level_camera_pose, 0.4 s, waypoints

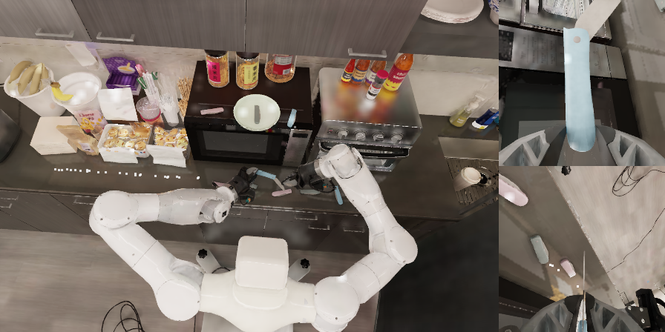R 159 1024 508, -72 70 0, -38 -38 -84, 1. L 54 1019 552, 61 37 71, -12 92 -37, 20. Camera 1216, 2 87 50, 100 -2 0
R540756377428570500462462416001 L513755388561537571488592463020

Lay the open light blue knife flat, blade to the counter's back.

R540755377436577494462461416000 L515751389560541569469591472000
